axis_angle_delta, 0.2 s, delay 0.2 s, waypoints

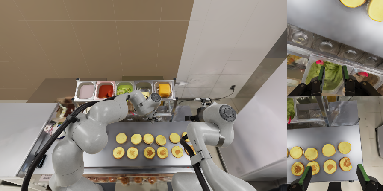R 346 -368 397, 49 1 -87, -2 -100 -2, 90. L 537 -78 191, 30 12 -95, -43 90 -2, 40. Camera -124 -35 1116, 69 -1 -72, -1 -100 0

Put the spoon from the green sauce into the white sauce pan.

left position: 1.5 -1.9 -0.6; rotation: 0.40 -0.25 -0.88 1.7; gripper: 4.0
